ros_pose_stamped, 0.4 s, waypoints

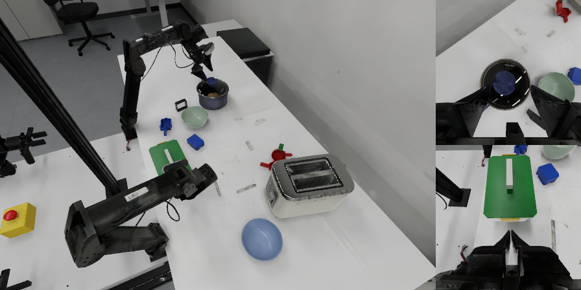R 149 -162 84, -5 57 -82, 100 7 -2, 0. L 449 338 178, 40 -35 -85, -66 -75 -1, 81. Camera 123 -568 798, 24 58 -78, 92 -39 0
right_pose: {position: {x: 0.1493, y: -0.1618, z: 0.0844}, orientation: {x: -0.653, y: -0.696, z: -0.199, w: 0.224}}
right_gripper: {position: 0.0000}
left_pose: {position: {x: 0.4486, y: 0.3382, z: 0.1779}, orientation: {x: 0.899, y: -0.342, z: 0.258, w: 0.094}}
left_gripper: {position: 0.0807}

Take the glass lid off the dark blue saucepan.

right_pose: {position: {x: 0.1491, y: -0.1610, z: 0.0852}, orientation: {x: -0.654, y: -0.693, z: -0.200, w: 0.227}}
left_pose: {position: {x: 0.4525, y: 0.3474, z: 0.1719}, orientation: {x: 0.908, y: -0.330, z: 0.244, w: 0.087}}
left_gripper: {position: 0.0816}
